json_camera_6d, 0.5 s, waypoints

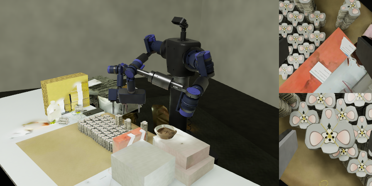R -152 140 1798, -5 100 -2, -99 -5 12, 66. L -40 107 1560, 3 70 72, 100 2 -7, 65. Camera 904, 0 -94 -34
{"right": {"position": [-0.152, 0.140, 1.798], "rotation": [-0.122, -0.023, -0.992, -0.991, -0.048, 0.123], "gripper": 0.066}, "left": {"position": [-0.040, 0.107, 1.560], "rotation": [0.067, -0.718, 0.693, 0.997, 0.024, -0.072], "gripper": 0.065}}

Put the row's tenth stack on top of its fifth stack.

{"right": {"position": [-0.153, 0.124, 1.792], "rotation": [-0.124, -0.025, -0.992, -0.991, -0.048, 0.125], "gripper": 0.066}, "left": {"position": [-0.040, 0.107, 1.559], "rotation": [0.067, -0.718, 0.693, 0.997, 0.024, -0.072], "gripper": 0.065}}
